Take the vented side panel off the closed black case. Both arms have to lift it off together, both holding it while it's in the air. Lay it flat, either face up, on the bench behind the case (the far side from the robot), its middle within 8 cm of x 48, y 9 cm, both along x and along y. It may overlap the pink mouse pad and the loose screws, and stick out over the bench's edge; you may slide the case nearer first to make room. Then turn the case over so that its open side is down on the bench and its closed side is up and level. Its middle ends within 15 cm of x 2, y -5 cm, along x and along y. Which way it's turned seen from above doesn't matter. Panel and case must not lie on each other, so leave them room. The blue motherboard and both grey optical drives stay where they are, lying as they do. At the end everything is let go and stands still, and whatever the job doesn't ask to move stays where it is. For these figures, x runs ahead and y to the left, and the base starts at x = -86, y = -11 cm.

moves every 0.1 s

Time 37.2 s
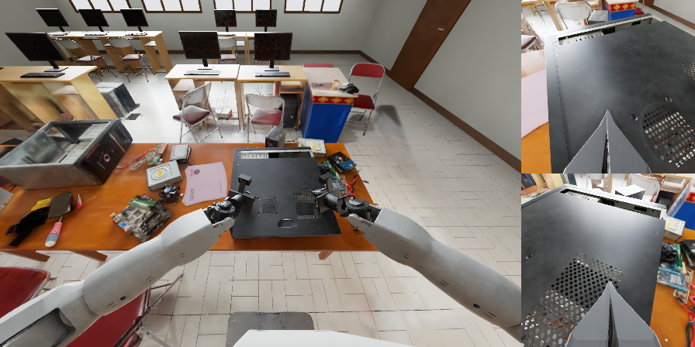C549 R554648351464559573590499545000e647614231 L487648350531559575592500462000e386618239 E500550

R502509477497500499500 L501506477
R501508471497499500500 L501506472
R502508471497499500500 L501507473
R502507475497499499500 L501505478
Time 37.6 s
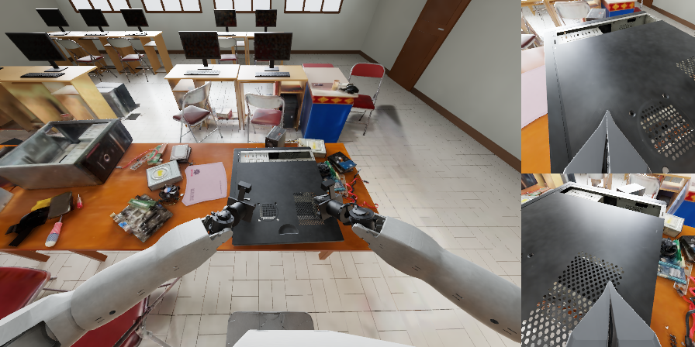C549 R554648343464559573590499544000e650611226 L487648341531559574592500461000e384617235 E500550

R501505479497499499500 L500504482
R501491487 L500490489
R501478493 L499476496
R502469505 L498467506e501499505
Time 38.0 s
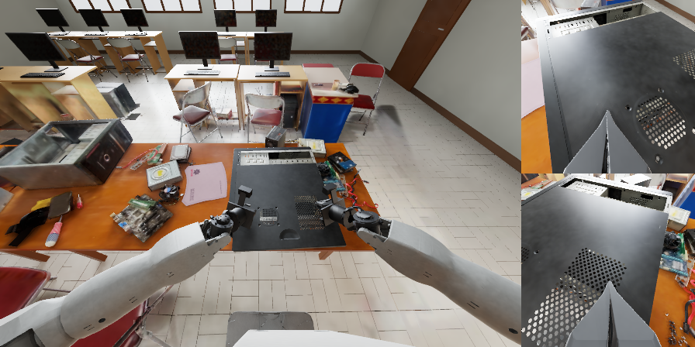C549 R554646337464563569589501546000e651609225 L487648334532565569591499459000e383616234 E500550

R502464514 L496458519504499499500e503499509
R504473527501504500540 L493464533504495499540
R505483536500507500540 L492475541502492499540
R502489534500507501540 L494478540503493499540
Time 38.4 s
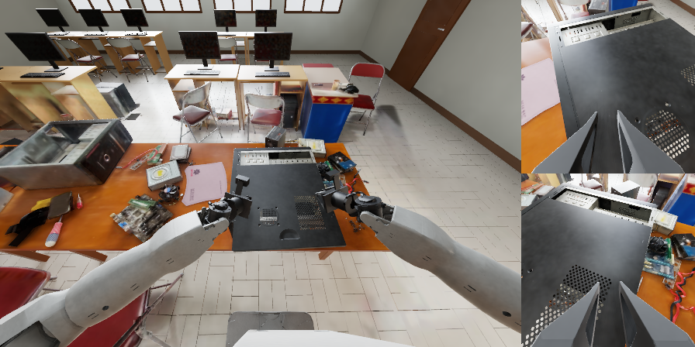C549 R557639347469564570592500540036e649611231 L484643342527567569593498464037e385617237 E500550

R501491533500506501540 L492480541504493499540
R503493536500506501531 L490481544503492500531
R506494542500507500516e486502531 L487483549502491500516
R501492529500505501500e495494525 L493480537504494499500e507495523
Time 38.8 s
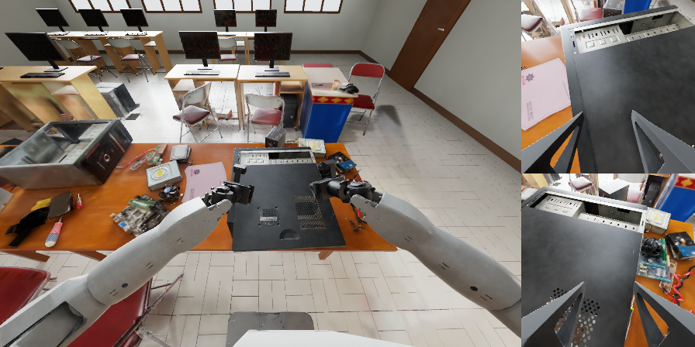C549 R558640358475566570594501533073e643615238 L480643354520569569596500472073e390620243 E500550

R502490530500505501500 L494480535504495499500e506493524
R507490538501506500500 L490480541503493499500
R507494543500507500500 L484481550503491500500
R500492527500504501500e493493523 L493478537504494499500
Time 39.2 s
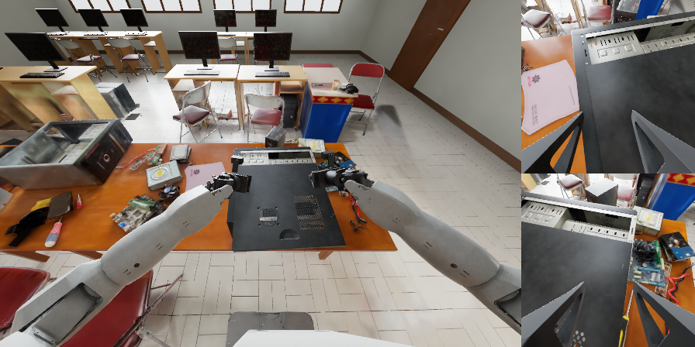C549 R560640371481568570597501526073e638615248 L477643367515571569598500480073e394620252 E500550

R500492527500505501500e495490524 L495479534504494499500
R507491535500506500500 L491482539503493500500e509490527
R513489545501509499500 L487484547502492500500e510488532
R502489529501504500500 L491475538504494499500
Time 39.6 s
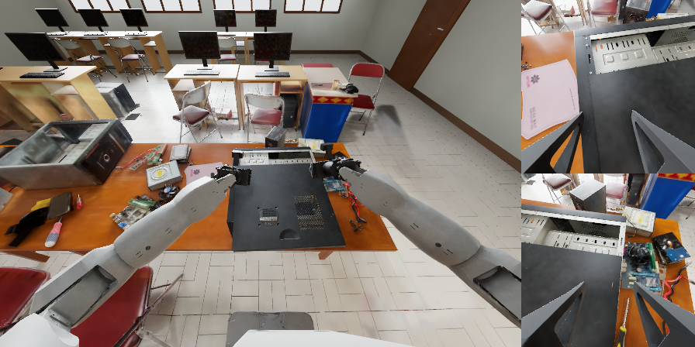C549 R564640381487570570598500518073e635614256 L476646374511574567599499484073e398619258 E500550

R497492526500503501500e491491523 L489472539505493499500
R501496532499505501500e490488527 L491479541503493500500
R509493541500508500500 L490484543502492500500e514488529
R506484533502506500500 L494480534504494499500e506485525
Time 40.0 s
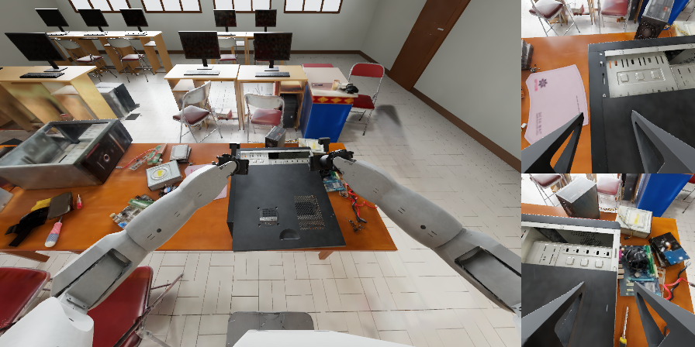C549 R565641393492572569599500511073e630612266 L472645388505575566600500493073e403617266 E500550

R498488524502503501500 L495475532505495499500
R500494521501503501500e494488518 L491477531504495500500
R503497520500504500500e496486518 L491479529503495500500
R504490519501504500500 L496478525504496499500
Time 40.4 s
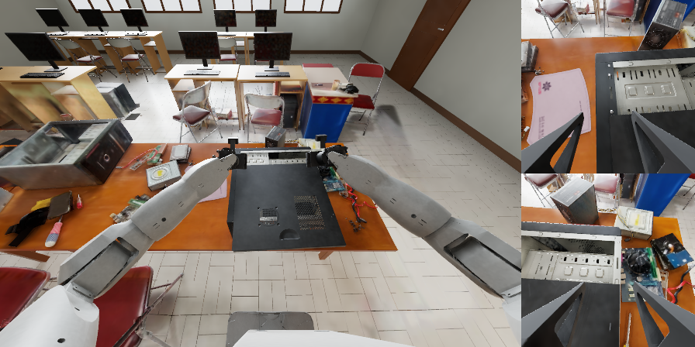C549 R563643397493574567600501509073e627610271 L468645394501575566600501497073e405615271 E500550

R505485520502504500500 L498478522504496499500e502485516
R501490515 L496479520504496500500e498483516
R499493511e500488511 L495476520505497500500
R500495510501501500500e502486510 L492475521505496499500
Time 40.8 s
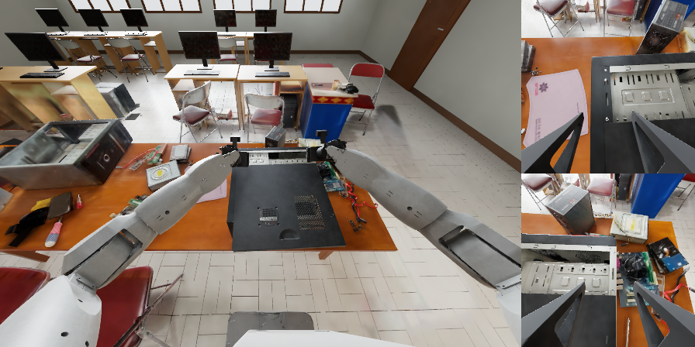C549 R564642402496574567600500506073e625607275 L470645398500576565600500499073e406612275 E500550

R503492512501502500500 L493478520505496499500
R507487515502503501500 L495479519505497500500
R503489511502502501500 L497479515504497500500e497485511
R499493505 L500477513505498499500e497486510
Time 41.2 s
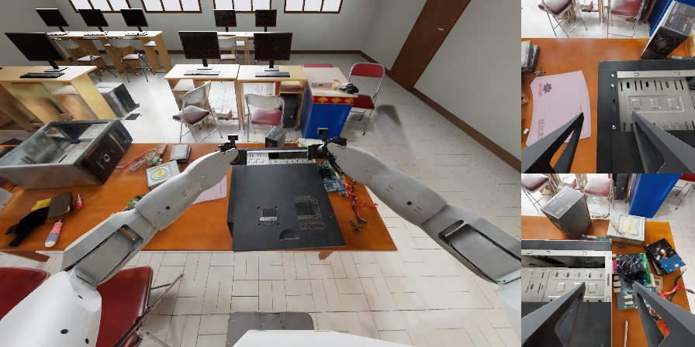C549 R567641406498574567600499504073e625605277 L468646400499577564600501501073e406610277 E500550

R497494503e502492504 L499475513505498499500
R498494503e503492504 L495474513506498499500
R501491504 L498479511505498499500
R504489505 L497480510504498500500
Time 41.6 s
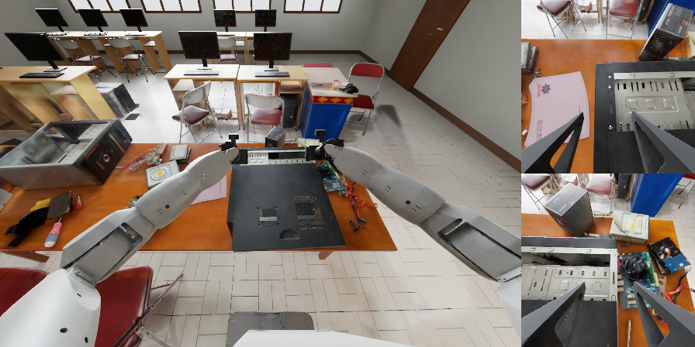C549 R564642405497574567600500505073e625604278 L469645401499576565600500501073e406609278 E500550

R504490505 L498480510504498499500
R502494503 L498480511505498499500
R500497501 L498480510505498500500
R499498501 L498481510505498500500
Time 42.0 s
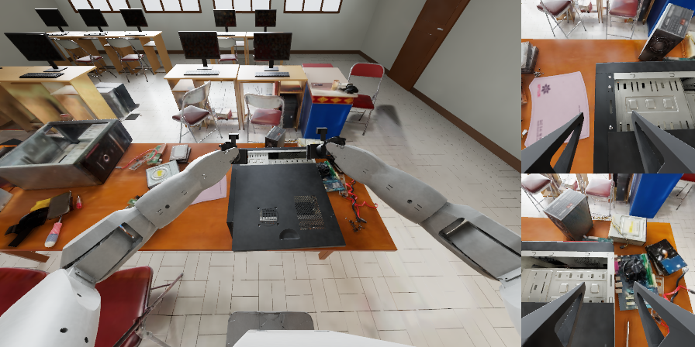C549 R565640406497573568600500504073e625604278 L469645401499576565600500501073e406609278 E500550

R499498501 L498480510504498499500
R499498501 L498480510504498499500
R499498501 L498480510505499500500
R499498501 L498480510505499500500
R499498500 L498480511505498499500
L498480511504498499500
L499480510504498499500
R500500500 L500500500500500500500 B500500500
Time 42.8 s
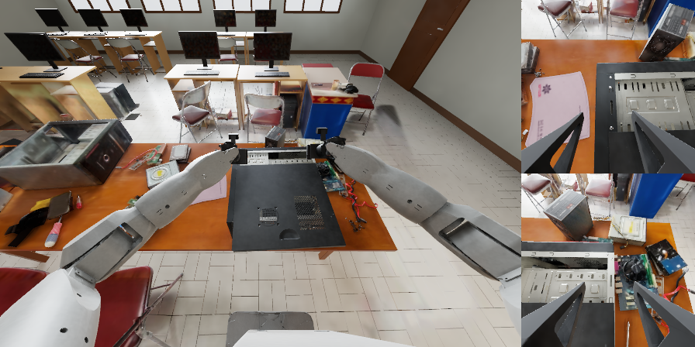C549 R565640406497573568600500504073e625604278 L468645401499576565600501501073e406609277 E500550

hold
L498493504
L498487507503498500500
L498483509504498500500
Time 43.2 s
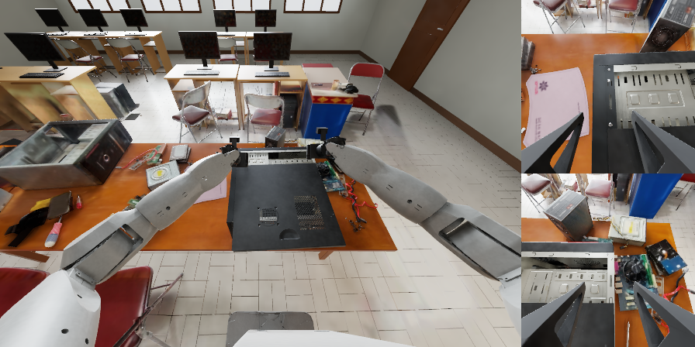C549 R565640406497573568600500504073e625604278 L469648399499578563600501500073e406610277 E500550

L500486508503499499500
L499487507503499499500
L499486507503499500500
R501506506498500500500 L497484517504498500500
R502512512497501500500 L496481528504497499500
R504515515496502499500 L494480533505496499500
R497514512496500500500 L500478530505496498500
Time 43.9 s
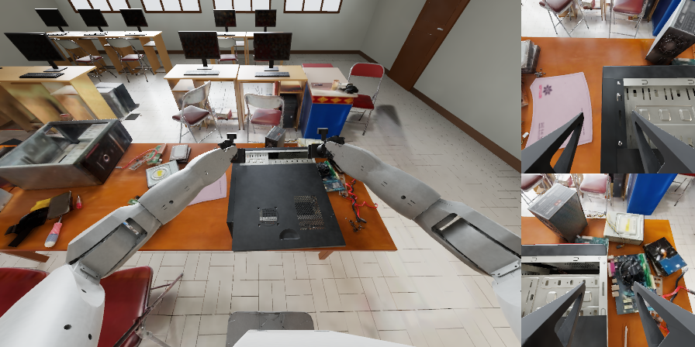C549 R569644410500575566600500501073e623604280 L465648405497577563600502503073e408609280 E500550

R495508507e495491510 L502481521504497499500
R497506505e500490507 L501486516504498499500e501488511
R500504506 L500489513504499499500e498487509
R504501505 L499486512503499500500
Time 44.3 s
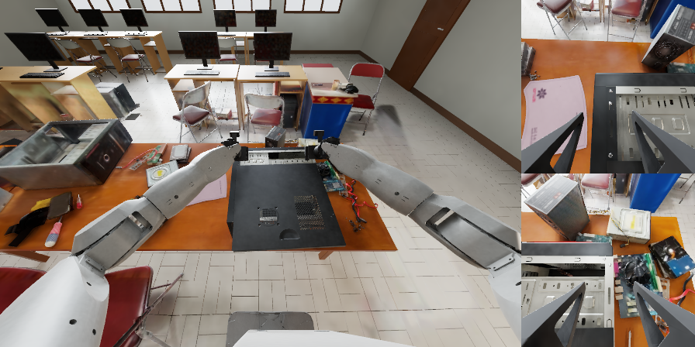C549 R567649412499577564600500502073e621602283 L468648409498577564600500504073e410606283 E500550

R501504502 L495486512503498500500
R499506501 L497488511504499500500
R500506501e501494503 L499490509503499500500
R499507501e501494504 L500491508503499499500
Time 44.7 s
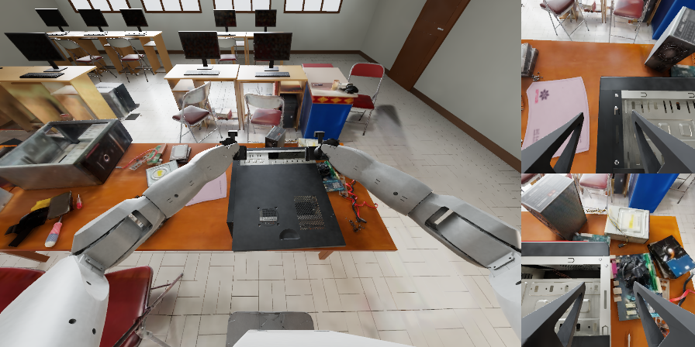C549 R568651413499576565600499502073e621601283 L466648410497576565600500505073e410606284 E500550

R499505502 L500492508503499499500
R501502504 L500493508503499500500e498492505
R500501502 L499491508503499500500e498492505
L500485508503499499500
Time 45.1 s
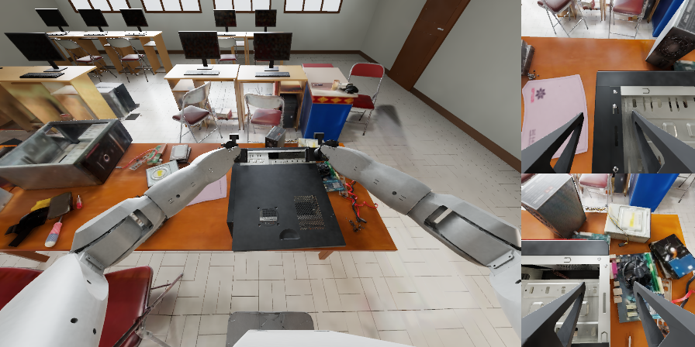C549 R568653413499577564600500502073e621601284 L467652410497577564600501504073e410605284 E500550

R498499500 L499481510504499499500
R498499500 L499484508504499500500
R498499500 L499485508503499500500
L499486507503499500500
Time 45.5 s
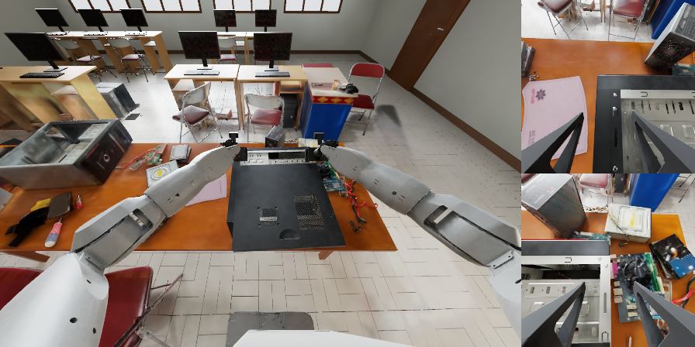C549 R567653413499577564600500502073e621601284 L467651411497576564600500504073e410605284 E500550

L500485507503499500500
L500485508503499499500
L500485508503499499500
L499485507503499500500
L500486507503499500500
L500486507503499500500
L500485507503499500500
L500485507503499500500
R500499500500500500460 L500486508504499499460
R500499500500500500460 L500486508503499499460
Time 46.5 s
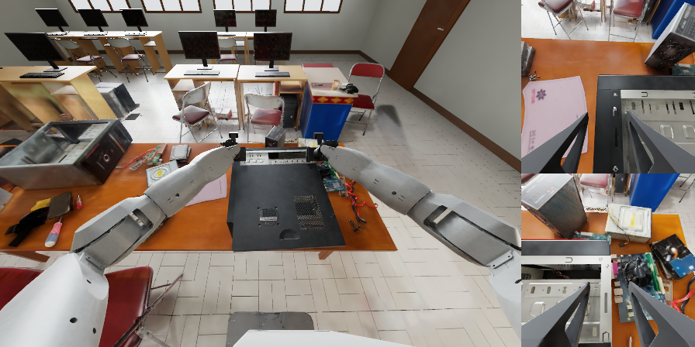C549 R567653413499577564600500502048e621601284 L467651411498576564600500504049e410605284 E500550

R500499500500500500460 L500486507503499500460
R500499500500500500462 L499486507503499500462
R501499500500500500478 L500486507503499500462
R504499500500501499486 L500486507503499500462
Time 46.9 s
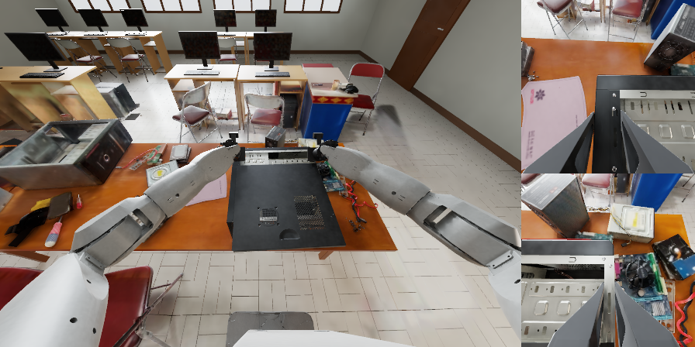C549 R566653413497577564600501503014e621601284 L467651411498576565600499504039e410605284 E500550

R503499500500501499486 L500486507503499500490
R503499500500501499486 L499486507503499500490
R503496493 L499483501503499500490
R502494486 L499483493
R499494476 L497484484
R498496471 L497485480503500500490
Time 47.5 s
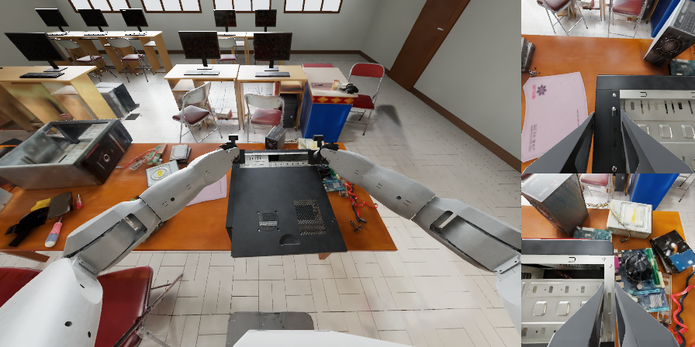C549 R566653407499577564600499503014e624602281 L467651405498577564600500504039e406606281 E500550

R498496470500501501490 L497486479503500500490
R497496470 L496486480503500500490
R497496470 L496486479503500500490
R497496470501501501490 L496487479503500500490
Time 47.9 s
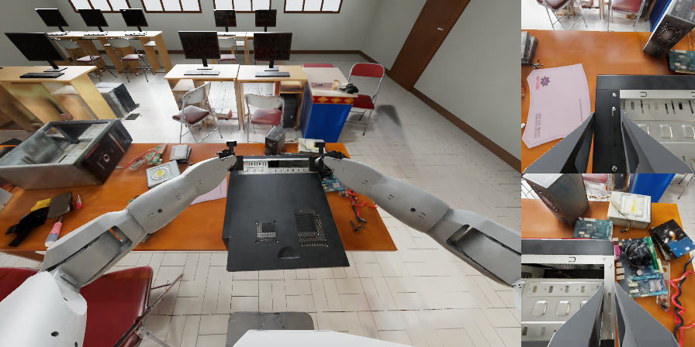C549 R565653396500577564600499502014e630603275 L466650395499577564600500502039e400607275 E500550

R497496470 L496487479503500499490
R498496470500501501490 L496487479503500499490
R498496470 L496488478503500500490
R498496470500501501490 L497488478503500500490
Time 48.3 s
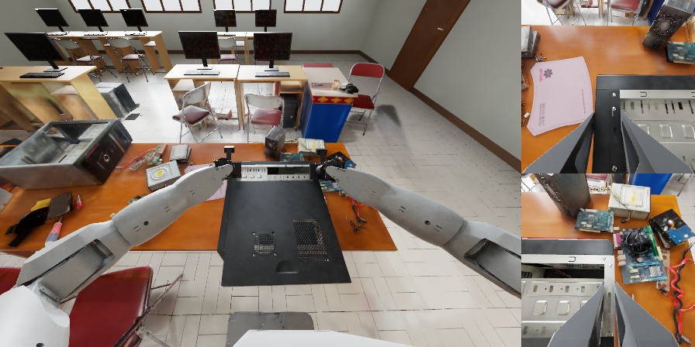C549 R564653383500577563600499500014e635604268 L465650384499577564600500501039e393607268 E500550

R499498472 L497491481503500499490
R499501474501502501490 L497494483503499499490
R499497489501501501531 L498490495503499499524
R500493501500501501531 L499486506503498500524
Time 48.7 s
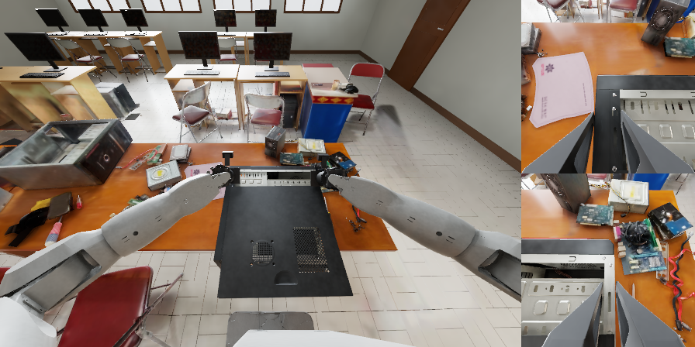C549 R563653376500577564600500499029e639605263 L464650378500576565600500500049e389606263 E500550

R501481503504500500525 L499476507506498500522
R502470500509500500506 L501466503510499499505
R500469492510499500500 L501463496512500499500
R505473488509500499500 L496468492512500500500
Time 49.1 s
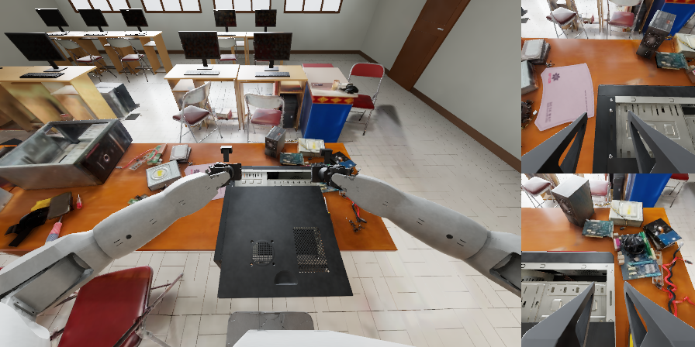C549 R563643376500570571600501499044e641603262 L465641378500569572600499501062e388605263 E500550

R508484476503496505506 L494480479505504495489
R507492465498491511506 L494489468499508489489
R512498474497494507500 L491494477498506492494
R516501475497495505500 L487495479499504494500
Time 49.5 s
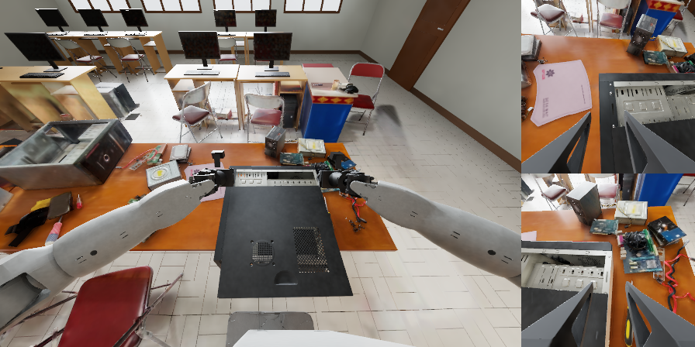C549 R566639366487569571599511508049e652596252 L462637367513568572599489492050e376598252 E500550

R507500468496492510500 L493495473499507491500
R506499466496492510500 L497496470498507491500
R517502467496494507500 L486499470498505493500
R514500466496493509500 L489497469498507491500
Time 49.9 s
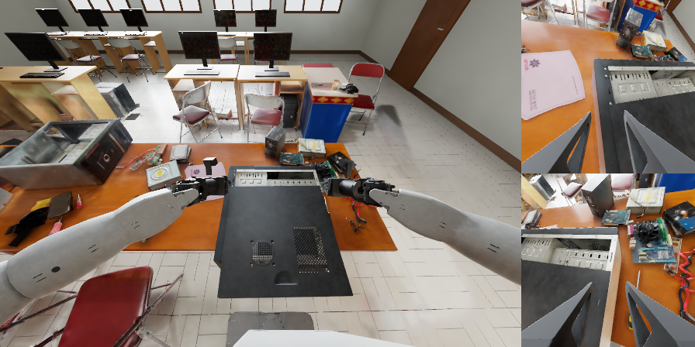C549 R567638354469569565595526518049e660588242 L462638355531568567595474482050e368591242 E500550

R508499467497493508500 L493495471498507492500
R513501468497493507500 L488496473499506493500
R511499465496492510500 L490494471499507490500
R509500467496493509500 L493496471498507492500
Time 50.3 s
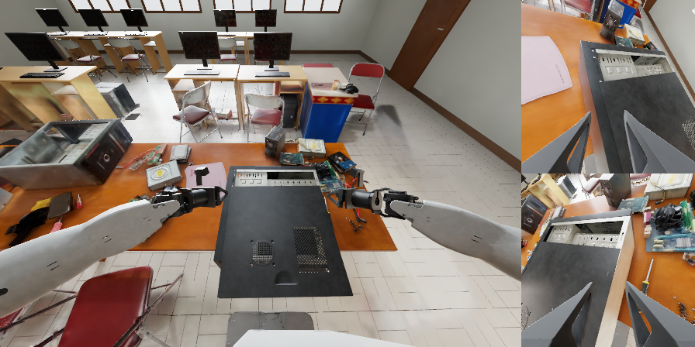C549 R569638341452566558587540528049e667578231 L460637341548565559587460472050e361580232 E500550

R514501468496494507500 L489498471498506493500
R511499465496492509500 L491496470498507491500
R508500466496493508500 L493497472498506492500
R512502467496494507500 L491499471498506493500
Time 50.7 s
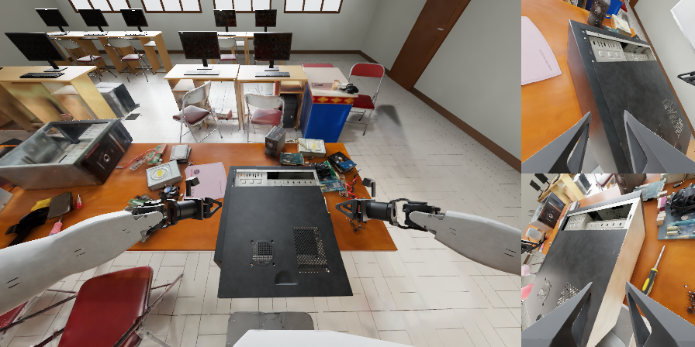C549 R572637330440562550580550534049e671568223 L458637331560561552580450466050e357570225 E500550

R510499465496492510500 L493496469498508491500
R509500467496492508500 L494497472498507492500
R513501468496493507500 L491498473499506493500
R510499466496492509500 L493496470499508491500
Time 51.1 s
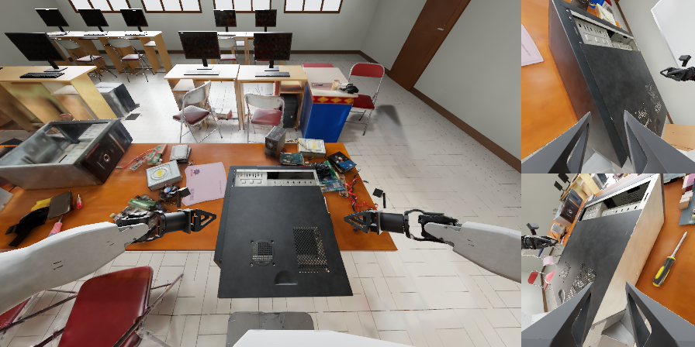C549 R574637317426555539567562540049e673559217 L456637319573554542568439460050e354560219 E500550

R510501469496493508500 L493499472498507492500
R512503469496493507500 L492500472498507492500
R509501466496492510500 L493499470498508490500
R508502472497494508500 L495500476499506493500
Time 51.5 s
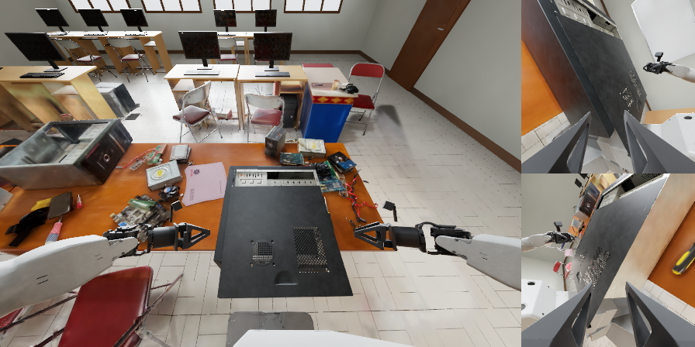C549 R577637302414543526551574544049e674553213 L454637303586543528551426456050e353553215 E500550

R506507473491498501500 L497505478493502499500
R502509468485500498500 L501506474487500501500
R497508464481500498500 L505507469483500501500
R496511464481500498500 L505510469483500502500
